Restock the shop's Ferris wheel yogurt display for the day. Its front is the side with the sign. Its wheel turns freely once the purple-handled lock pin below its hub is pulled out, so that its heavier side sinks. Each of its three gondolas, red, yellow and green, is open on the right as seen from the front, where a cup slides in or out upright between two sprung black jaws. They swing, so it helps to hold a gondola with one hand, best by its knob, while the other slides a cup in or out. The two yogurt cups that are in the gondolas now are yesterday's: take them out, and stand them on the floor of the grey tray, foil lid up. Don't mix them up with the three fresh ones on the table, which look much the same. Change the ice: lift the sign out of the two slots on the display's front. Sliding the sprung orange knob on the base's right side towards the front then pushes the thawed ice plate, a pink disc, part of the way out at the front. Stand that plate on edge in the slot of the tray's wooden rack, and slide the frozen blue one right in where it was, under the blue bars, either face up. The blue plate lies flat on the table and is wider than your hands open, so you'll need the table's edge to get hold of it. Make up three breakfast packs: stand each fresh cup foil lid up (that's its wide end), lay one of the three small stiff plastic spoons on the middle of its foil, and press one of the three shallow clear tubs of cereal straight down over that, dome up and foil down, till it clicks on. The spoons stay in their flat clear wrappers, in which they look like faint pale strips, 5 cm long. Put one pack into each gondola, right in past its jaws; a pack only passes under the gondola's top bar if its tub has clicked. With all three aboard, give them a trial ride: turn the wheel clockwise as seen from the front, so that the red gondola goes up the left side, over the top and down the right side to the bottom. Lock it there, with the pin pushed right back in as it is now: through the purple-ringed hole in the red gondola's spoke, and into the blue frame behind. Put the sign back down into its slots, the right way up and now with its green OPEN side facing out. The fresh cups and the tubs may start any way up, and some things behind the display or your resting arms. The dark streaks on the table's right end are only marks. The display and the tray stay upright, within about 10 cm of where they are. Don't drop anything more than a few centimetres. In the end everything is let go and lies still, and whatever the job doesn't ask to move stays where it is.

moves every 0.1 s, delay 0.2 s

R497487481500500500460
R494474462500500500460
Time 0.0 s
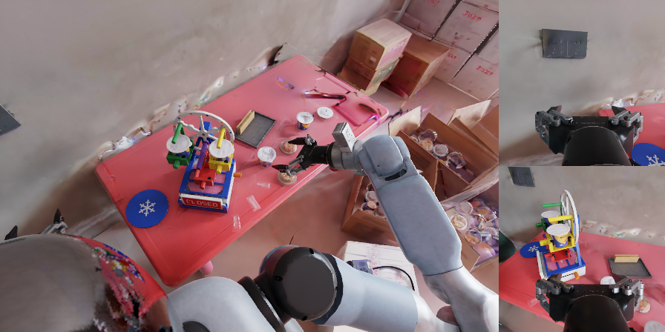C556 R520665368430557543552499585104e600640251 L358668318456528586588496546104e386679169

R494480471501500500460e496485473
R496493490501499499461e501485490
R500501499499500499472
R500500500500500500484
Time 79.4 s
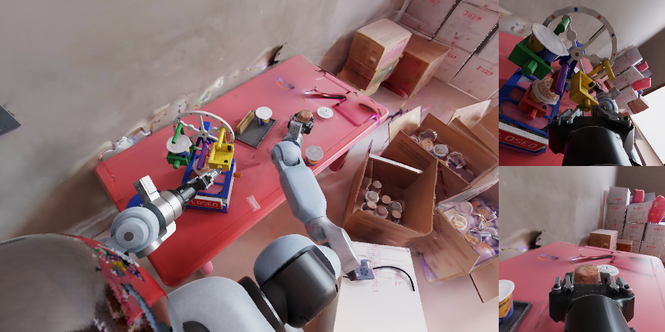C556 R558703450538525589592500461055e557690297 L476669356549541577570429493016e371664244

R502494501
R502494501
R502494501
R502494501
R501495501
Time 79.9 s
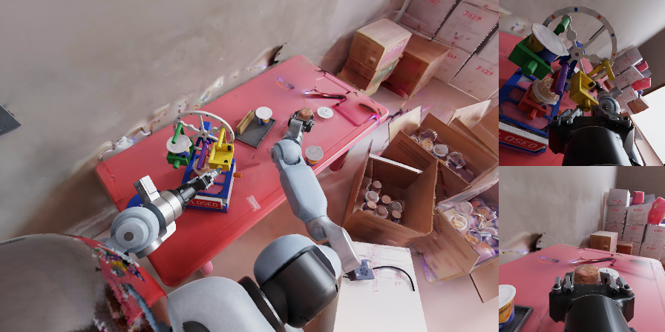C556 R558702451538524589592501461055e558689297 L476669356549541577570429493016e371664244

R501497501
R500498501
R500498501
R500498501
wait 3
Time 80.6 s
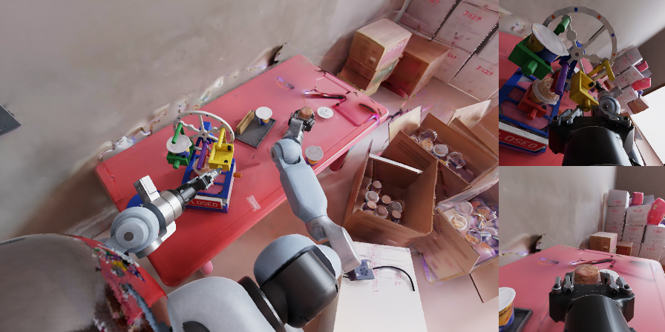C556 R559701451538524589592501460055e558689297 L476669356549541577570429493016e371664244

Re500500500
R499499498500498501490e503500496
R498497496501494502490e509499489
R496494494501490503490e515498482
R494489490502487503490e519496478
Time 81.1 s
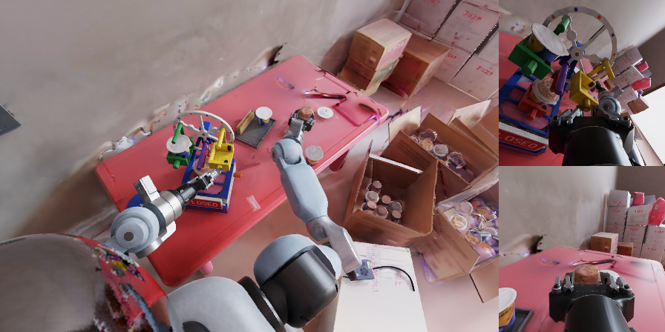C556 R558700451536524590593502463055e559689296 L476669356549541577570429493016e371664244

R490482487503485502490e522493473
R487477482503483502490e525490470
R481471477504480502490e527487468
R475464470504478501490e529483465
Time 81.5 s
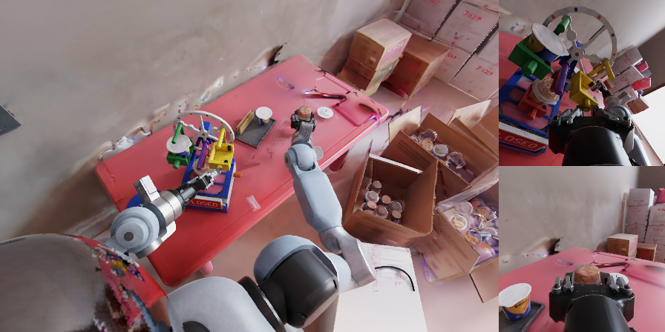C556 R554695447516522596598507482055e567687287 L476669356549541577570429493016e371664244

R468460463504476501490e529479465
R461455457504474500490e529476466
R456456449504473498490e528472467
R450457442503472497490e527469469
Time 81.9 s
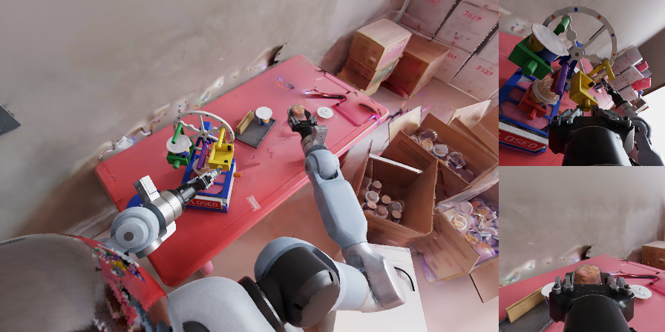C556 R542681434483517597598509516055e578680274 L476669356549541577570429493016e371664244

R446460436502471496490e525467471
R445464431501472496490e523466474
R447471428500473495490e520467477
R449477428499474495490e517468480
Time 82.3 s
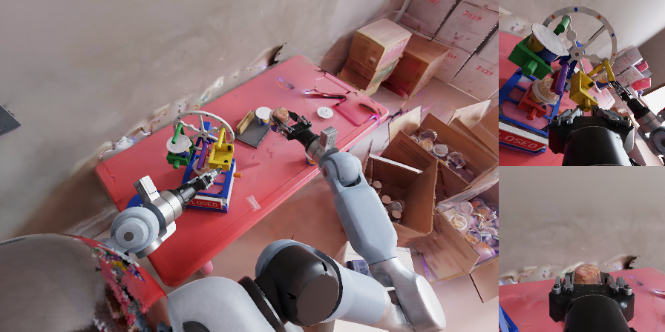C556 R522665410446515583584505554055e588668262 L476669356549541577570429493016e371664244

R455482431499476496490e514470484
R462487436498479496490e512473487
R471492446498483496490e509477490
R479494460498487497490e507483494
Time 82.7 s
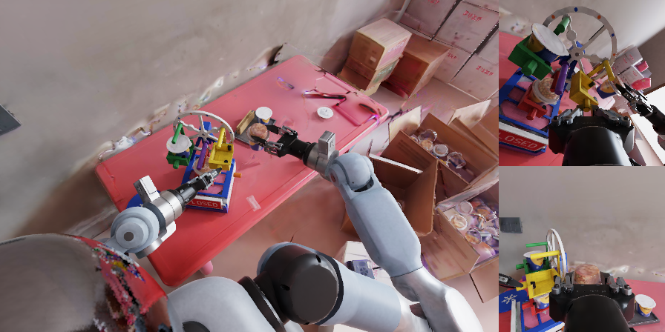C556 R503656382422520559560501580055e595656255 L476669356549541577570429493016e371664244

R488497476499492498490e504490497
R496498490499497499490e501496498
R499499497
hold
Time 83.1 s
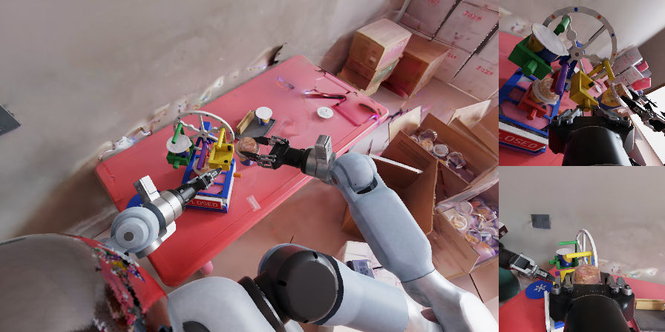C556 R496654368414524546547500588055e597650253 L476669356549541577570429493016e371664244

hold
hold
hold
hold
hold
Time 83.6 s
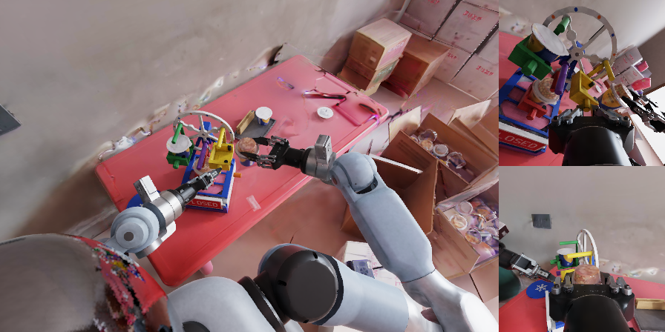C556 R496654368414524545547501588055e597650253 L476669356549541577570429493016e371664244

hold
R496501500
R492502500
R490502501
R490501501
R490501502
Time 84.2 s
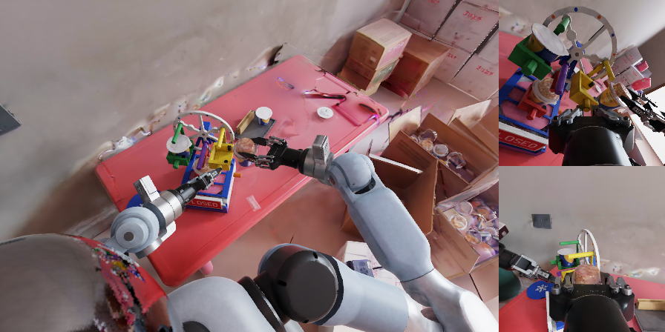C556 R494655368414524545547501588055e597650253 L476669356549541577570429493016e371664244

R489501501
R489502501
R489502501
R493501501
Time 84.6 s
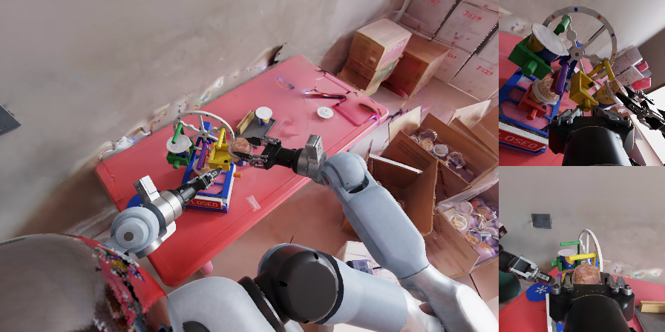C556 R490655368414524545547501588055e598651256 L476669356549541577570429493016e371664244

R494501501
R492501502
R490502502
R491501501e503496507
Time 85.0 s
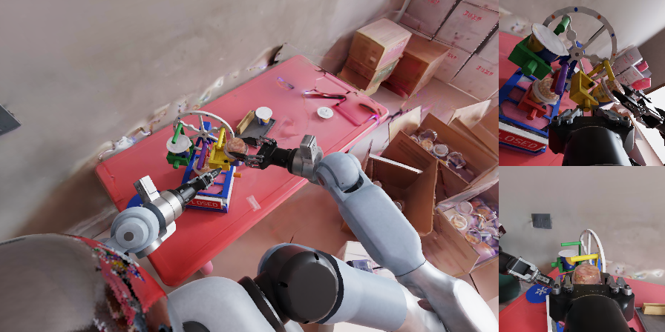C556 R487656369414524545547501588055e598651258 L476669356549541577570429493016e371664244

R492501501e503495506
R492501500
R491501499
R492501499
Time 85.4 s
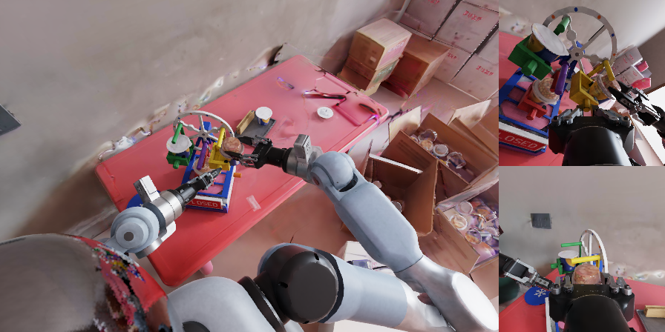C556 R484656369414524546547501588055e599650261 L476669356549541577570429493016e371664244

R492501499
R493501500
R494500500
R494500500
